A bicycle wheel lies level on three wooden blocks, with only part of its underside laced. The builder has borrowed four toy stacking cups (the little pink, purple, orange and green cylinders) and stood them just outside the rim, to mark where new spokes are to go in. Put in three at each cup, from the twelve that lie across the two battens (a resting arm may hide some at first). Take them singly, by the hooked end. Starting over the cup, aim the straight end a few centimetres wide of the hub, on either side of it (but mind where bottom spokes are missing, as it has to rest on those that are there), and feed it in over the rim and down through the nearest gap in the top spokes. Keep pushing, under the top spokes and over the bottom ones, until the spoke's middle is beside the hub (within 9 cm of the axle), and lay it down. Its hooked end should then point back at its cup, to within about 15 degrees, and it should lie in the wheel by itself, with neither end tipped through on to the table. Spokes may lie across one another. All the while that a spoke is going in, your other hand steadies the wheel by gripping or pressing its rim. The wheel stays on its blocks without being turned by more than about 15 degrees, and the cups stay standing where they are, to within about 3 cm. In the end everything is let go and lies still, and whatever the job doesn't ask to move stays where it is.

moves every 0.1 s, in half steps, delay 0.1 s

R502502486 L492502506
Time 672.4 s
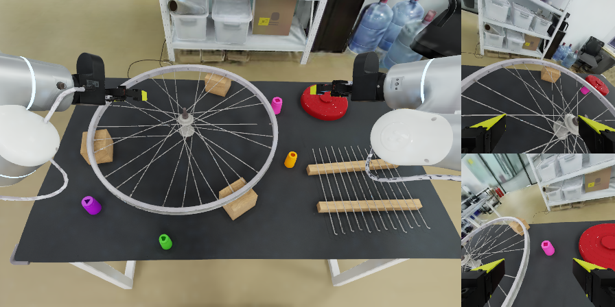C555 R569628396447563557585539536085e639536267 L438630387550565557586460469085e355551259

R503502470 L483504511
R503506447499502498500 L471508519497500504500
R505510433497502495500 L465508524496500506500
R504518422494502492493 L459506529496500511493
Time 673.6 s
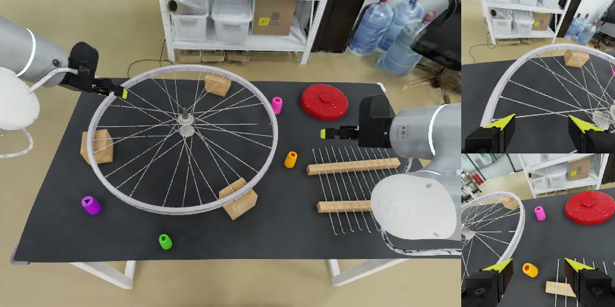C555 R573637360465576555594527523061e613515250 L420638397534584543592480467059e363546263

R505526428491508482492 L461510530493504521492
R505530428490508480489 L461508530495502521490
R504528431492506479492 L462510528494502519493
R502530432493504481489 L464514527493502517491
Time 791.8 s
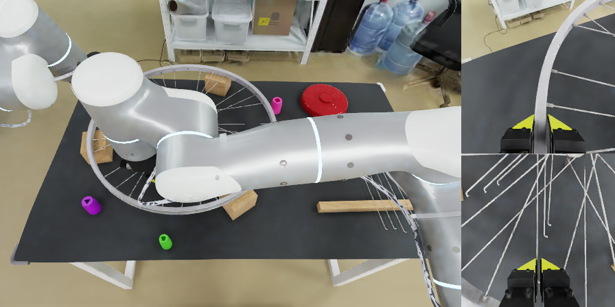C555 R457658339499600510600500506004e583580312 L405660412512594532593500464014e372556281

R503514514
R501518515504500500497
R503520514
R504520509
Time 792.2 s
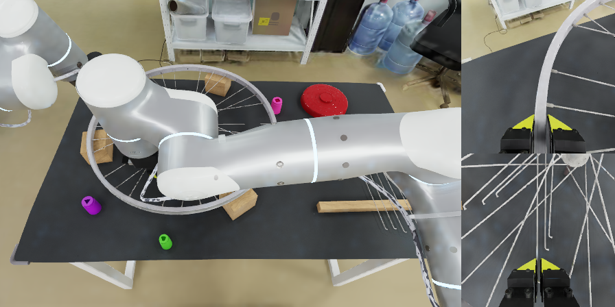C555 R457660342499599512600500505004e583581312 L405660412512594532593500464014e372556281

R502516508502500499497
R503512510
R502510508
R503508510
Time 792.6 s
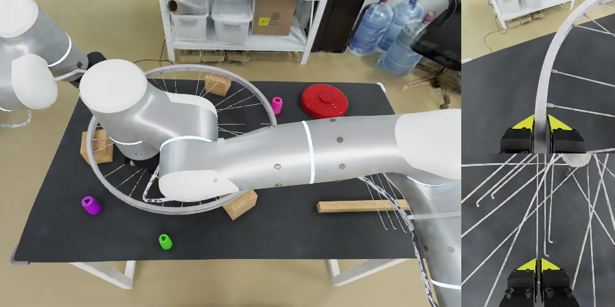C555 R457662343499599513600500506004e583582312 L405660412512594532593500464014e372556281

R501506511
R502504508
R502504504
hold
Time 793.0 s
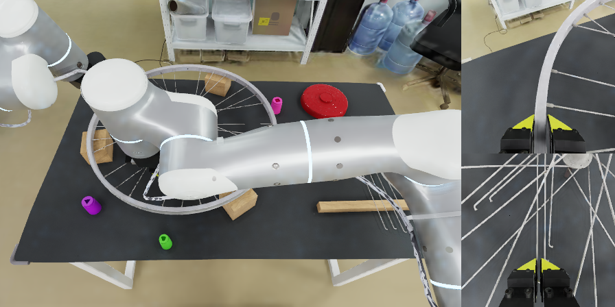C555 R457662345499599513600500505004e582582312 L405660412512594532593500464014e372556281

hold
hold
hold
hold
R500500500500500500514
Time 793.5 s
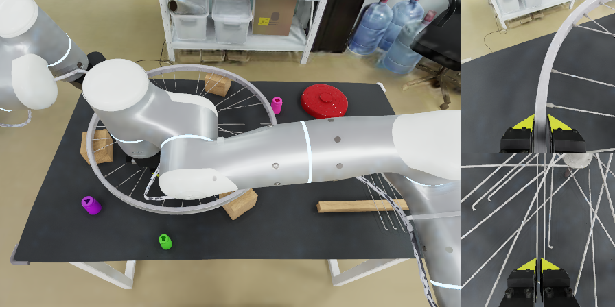C555 R457663345499599513600500505004e583583312 L405660412512594532593500464014e372556281

R500500500500500500508
hold
hold
hold
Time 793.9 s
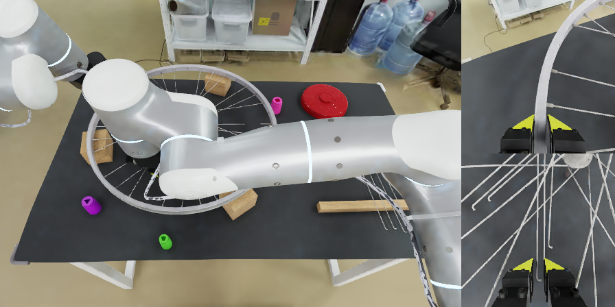C555 R457663345499599513600500505012e583583312 L405660412512594532593500464014e372556281

hold
hold
R500486500
R501472497
R502444495
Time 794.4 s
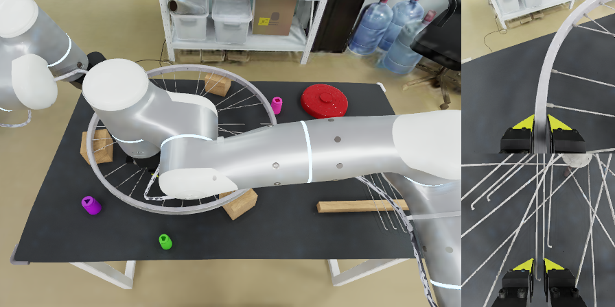C555 R458662344500599512600499505012e583581312 L405660412512594532593500464014e372556281

R505424493
R536410491
R567408487
R589408487
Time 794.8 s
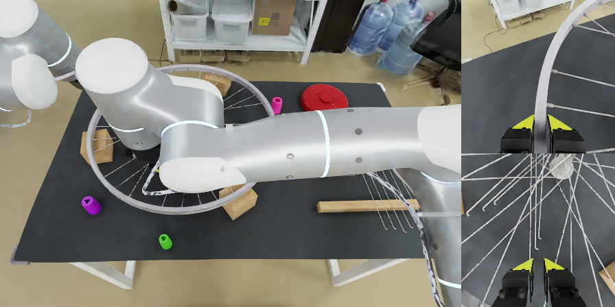C555 R464648341500599512600499506012e590575310 L405660412512594532593500464014e372556281

R598412487
R600414486
R600414486
R586428489
